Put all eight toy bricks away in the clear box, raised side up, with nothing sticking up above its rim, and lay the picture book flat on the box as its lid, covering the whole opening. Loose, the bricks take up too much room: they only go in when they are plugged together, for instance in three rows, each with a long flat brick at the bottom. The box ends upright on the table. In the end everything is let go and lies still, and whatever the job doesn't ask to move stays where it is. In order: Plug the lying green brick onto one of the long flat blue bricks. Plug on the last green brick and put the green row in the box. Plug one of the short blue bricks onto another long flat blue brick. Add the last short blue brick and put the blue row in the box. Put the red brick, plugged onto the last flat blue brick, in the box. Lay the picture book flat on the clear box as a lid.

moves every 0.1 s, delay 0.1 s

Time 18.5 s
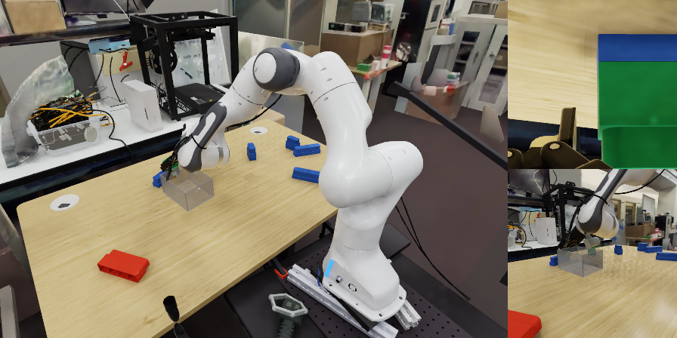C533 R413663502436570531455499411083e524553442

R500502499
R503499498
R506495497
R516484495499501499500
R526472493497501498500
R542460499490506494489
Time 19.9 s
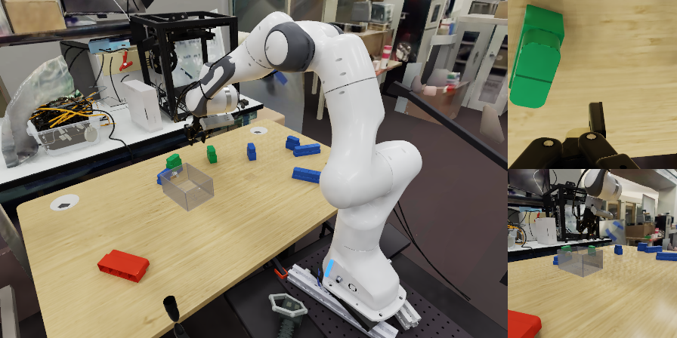C533 R443646520473595515423488438053e532536432

R532517533483527478500
R520519525488520484500
R512518517492515489500
R505510508495509493500
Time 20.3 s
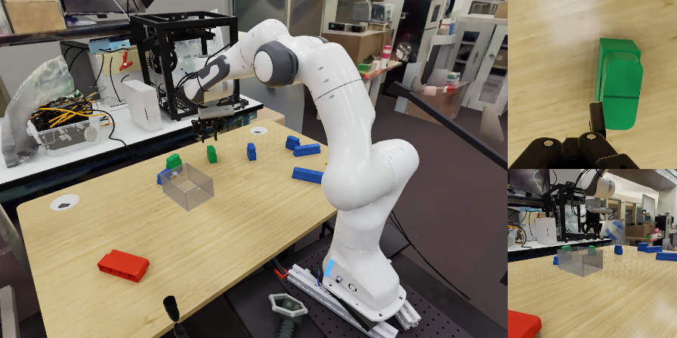C533 R453650530495600504409497459053e526545437

R503502502496506496500
R503496498496504497500
R504493496497504498500
R505493495497504498500
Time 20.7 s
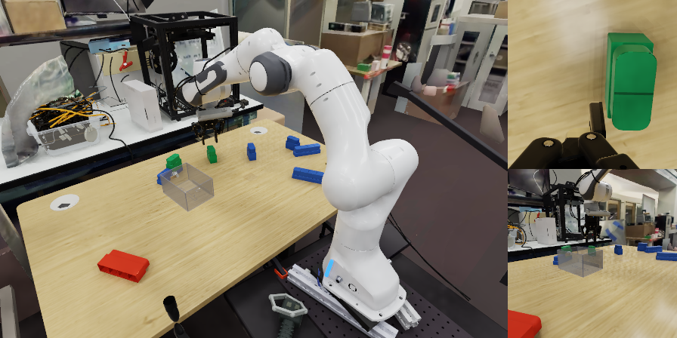C533 R452653532498600503407499462053e524550440

R506494494497503498500
R505495495497502498500
R504496496
R503497498
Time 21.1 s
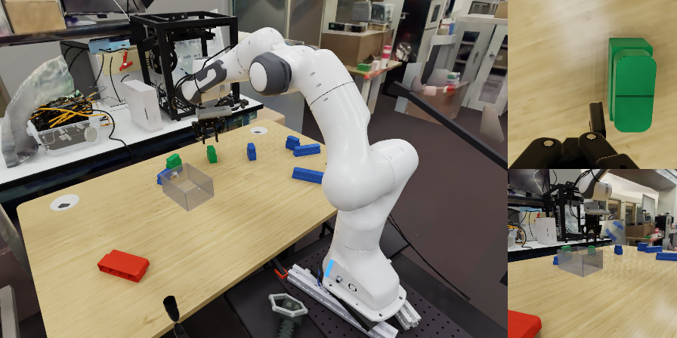C533 R453652531500600501407500464053e524550440

R502499499
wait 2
R500504499
R500508499
R500517499500498500500
R499526500
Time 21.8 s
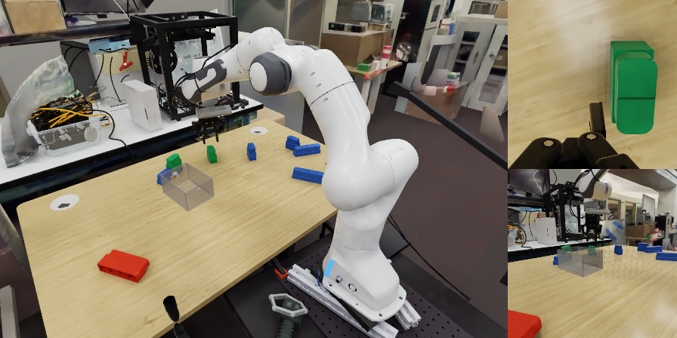C533 R454652531500600500406500465053e524551440

R498531500
R497533501
R495526503502498502500
R495519503502498502500
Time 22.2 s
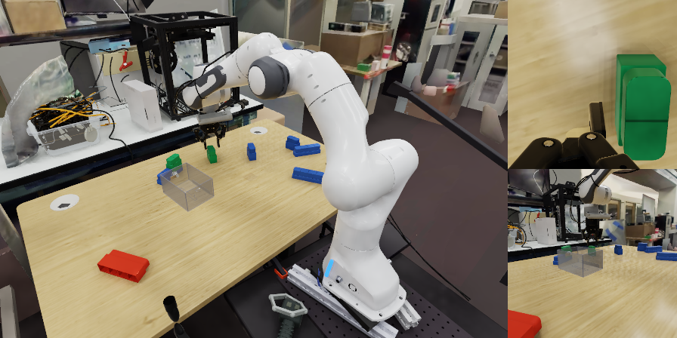C533 R455659530502600498406501465053e523553441

R495511503502498502500
R494506503502498502500
R494504503502498502500
R494504503502498502500
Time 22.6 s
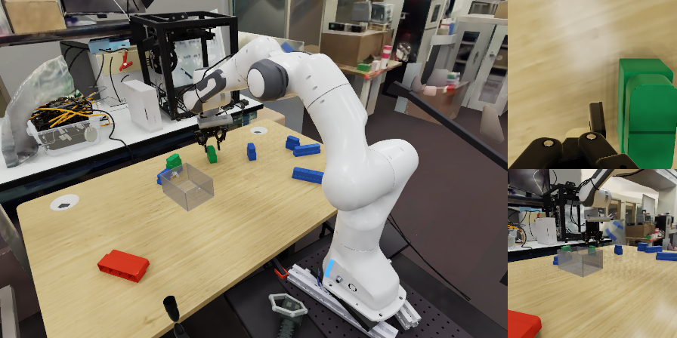C533 R455662530502600498406501465053e522555442

R494504503502498503500
R494504503502498503500
R495504502501498502460
R497504500500498501460
R499502499500498501460
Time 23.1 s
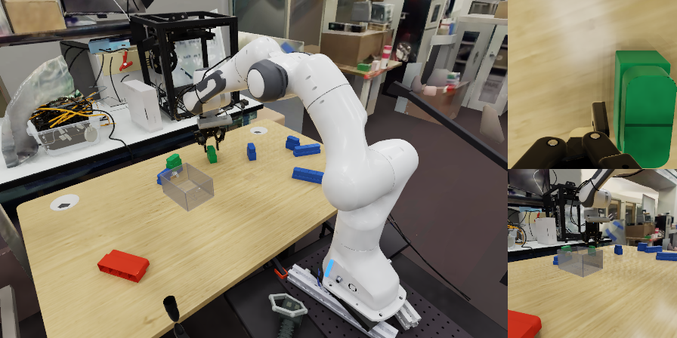C533 R454663531501600500407501464044e522555442

R500501500500499501461
R500499499500500501470
R501499499500500500476
R501499499499500500476
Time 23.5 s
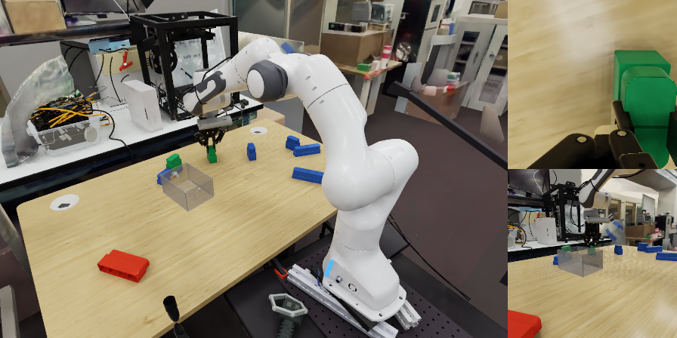C533 R453663531500600500407500463024e522555442

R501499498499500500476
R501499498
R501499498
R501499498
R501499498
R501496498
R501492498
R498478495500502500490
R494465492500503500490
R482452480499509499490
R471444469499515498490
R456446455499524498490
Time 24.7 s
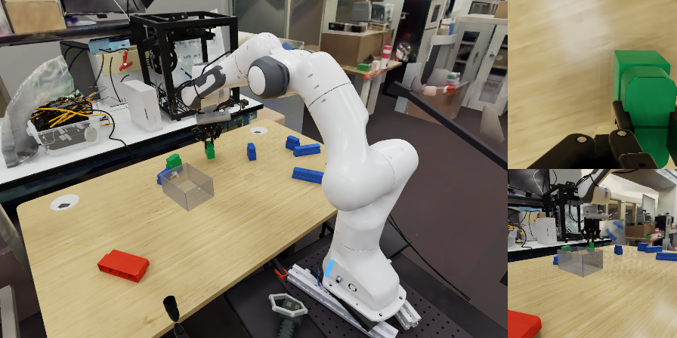C533 R451656530499600501406499465024e522552440

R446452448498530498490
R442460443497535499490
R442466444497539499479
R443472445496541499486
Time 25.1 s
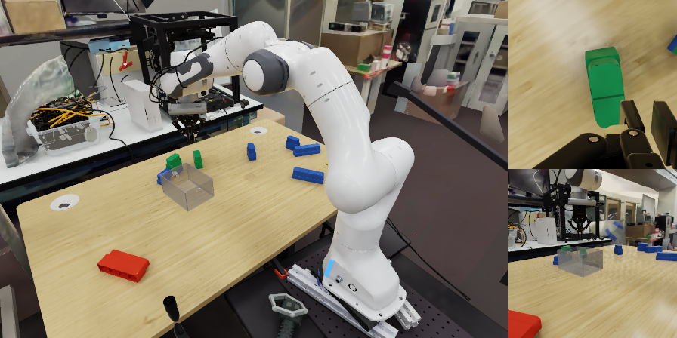C533 R434642514498600498400498491010e518547432

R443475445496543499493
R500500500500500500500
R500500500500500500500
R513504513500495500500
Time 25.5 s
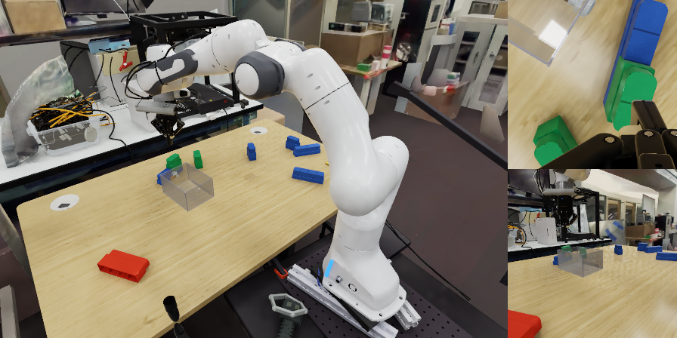C533 R420636499496600495402497518000e514547427

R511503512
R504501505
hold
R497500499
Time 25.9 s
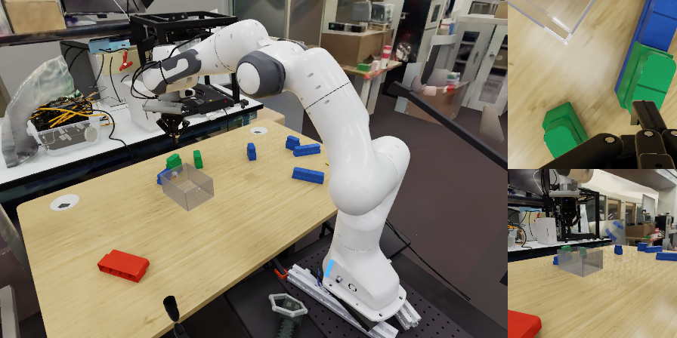C533 R424637502497600495401498515000e515547428

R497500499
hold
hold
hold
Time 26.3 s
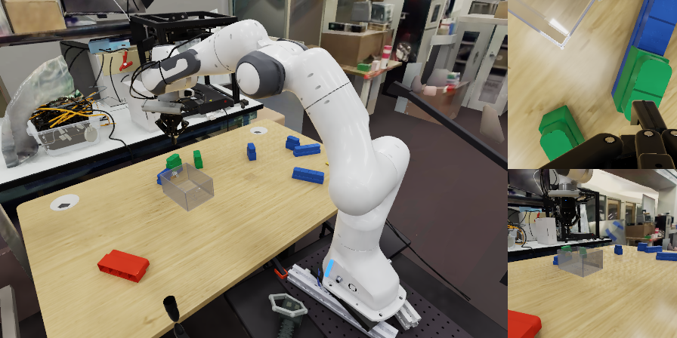C533 R423637502496600495401497515000e514547428

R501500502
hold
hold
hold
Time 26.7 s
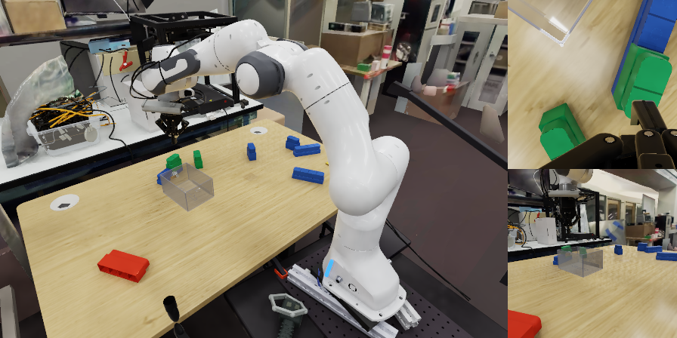C533 R423637502496600495401497515000e514547428

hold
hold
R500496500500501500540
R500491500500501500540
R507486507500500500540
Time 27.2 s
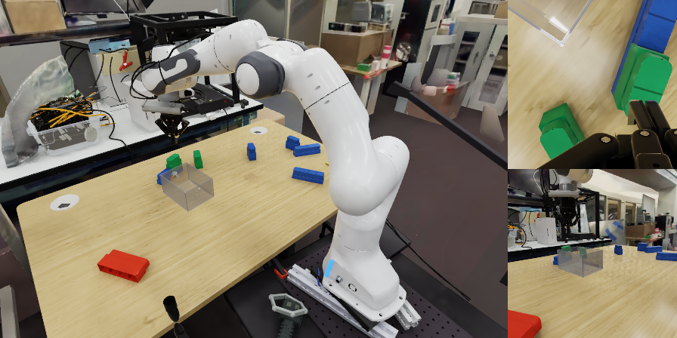C533 R423637502496600495401497515008e514546428

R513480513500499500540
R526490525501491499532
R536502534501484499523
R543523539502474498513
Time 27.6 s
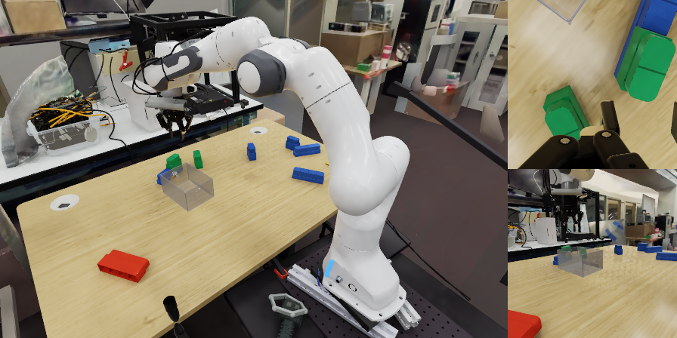C533 R426634507496600497401496511043e516546428

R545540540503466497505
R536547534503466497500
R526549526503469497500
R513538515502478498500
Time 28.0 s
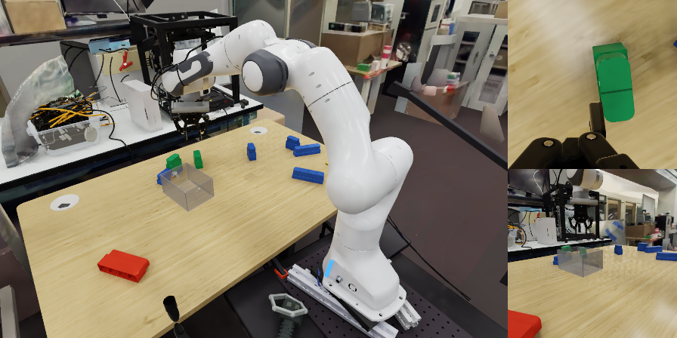C533 R439644518498600498402498482053e519547433

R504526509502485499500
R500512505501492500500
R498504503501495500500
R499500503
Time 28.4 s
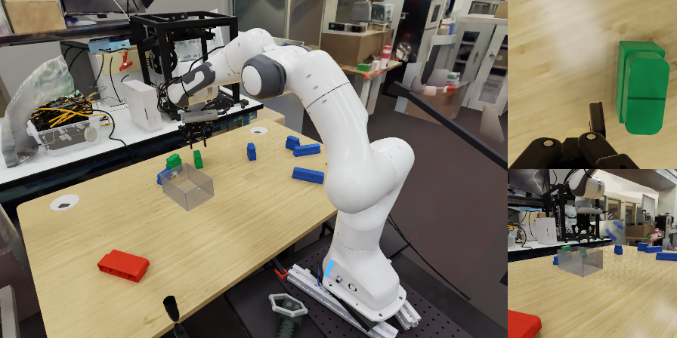C533 R442652520500600499405499468053e519550435

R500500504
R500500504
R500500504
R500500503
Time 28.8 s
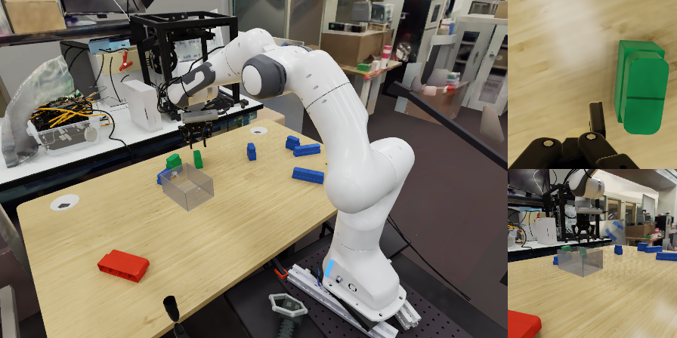C533 R442652520500600500406499466053e519550435

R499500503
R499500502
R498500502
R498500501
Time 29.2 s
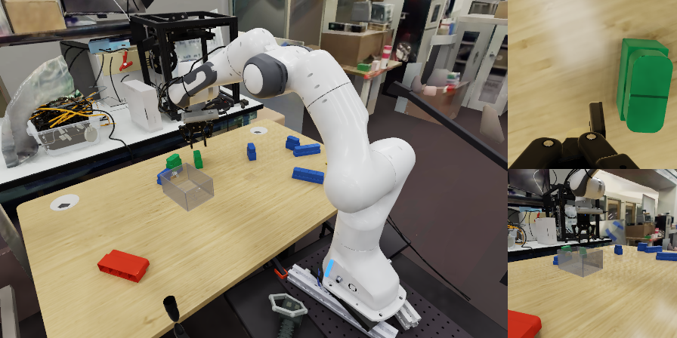C533 R442652521500600500406500465053e519550436

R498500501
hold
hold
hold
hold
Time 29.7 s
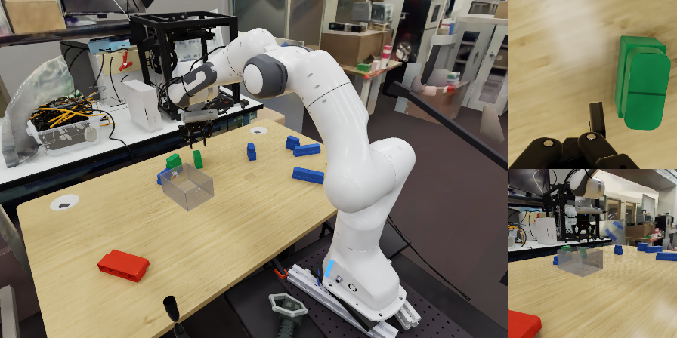C533 R441652521499600500406499465053e519550436

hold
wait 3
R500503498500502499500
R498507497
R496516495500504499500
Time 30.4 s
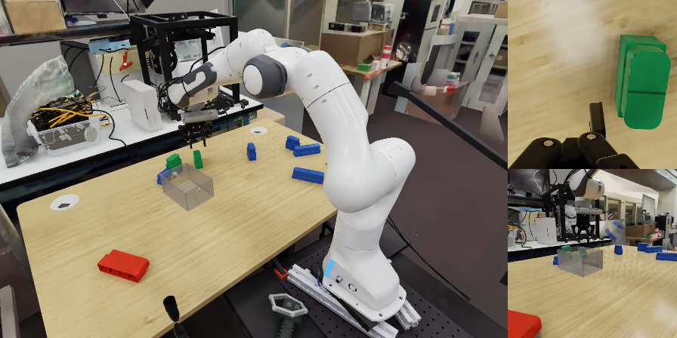C533 R441653521499600500406499465053e519551436

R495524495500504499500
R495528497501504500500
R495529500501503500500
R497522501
